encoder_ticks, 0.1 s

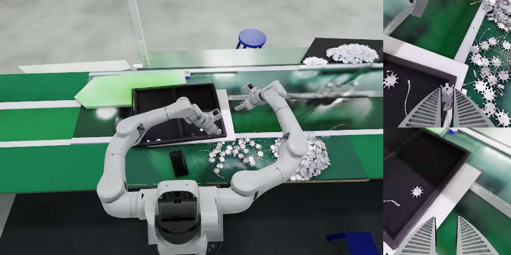R joints 4 -67 -67 -81 37 -55 55, 646 -365 155, 38 32 -87, 65 -76 0, 38. L joints -8 9 82 -83 -89 63 13, 509 -226 100, 21 -47 -86, -91 -41 0, 21. Camera -185 -37 1273, 52 -2 -85, -4 -100 0
2091,1290,1284,1131,2464,1428,2674,38,1954,2155,2978,1106,1035,2765,2198,21

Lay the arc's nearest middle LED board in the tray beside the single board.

2091,1290,1284,1131,2464,1428,2674,39,1938,2159,2996,1134,1001,2746,2212,15
